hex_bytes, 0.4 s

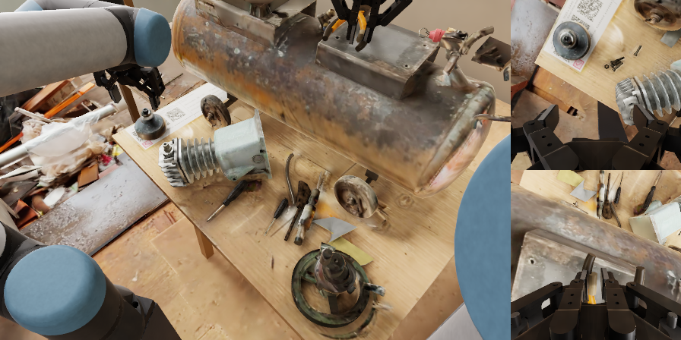R 173 343 565, 2 100 5, -95 0 31, 14. L -268 538 616, 0 100 -1, 97 -1 -25, 85. Camera 729, -1 79 62, 100 1 0

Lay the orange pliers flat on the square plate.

80A8018BE800800800F838037FF7F8800800800000
